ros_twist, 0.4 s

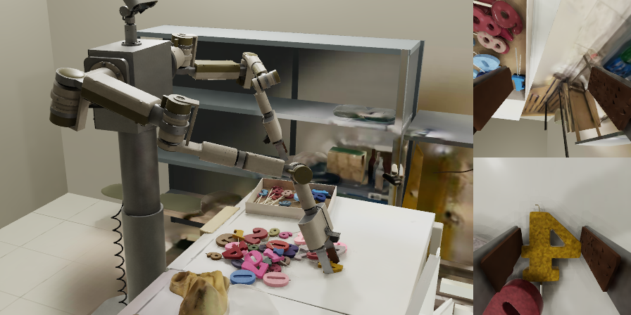R 755 -231 20, 40 -4 -91, -9 -100 1, 59. L 454 332 138, 36 11 -93, -29 96 0, 79. Camera 979 -1683 882, -32 88 -34, 94 34 0

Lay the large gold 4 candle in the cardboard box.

right_twist: {linear: {x: 0.005, y: -0.015, z: 0.009}, angular: {x: 0.00, y: 0.00, z: -0.15}}
right_gripper: {position: 0.047}
left_twist: {linear: {x: 0.000, y: 0.000, z: 0.000}, angular: {x: 0.00, y: 0.00, z: 0.00}}
left_gripper: {position: 0.079}
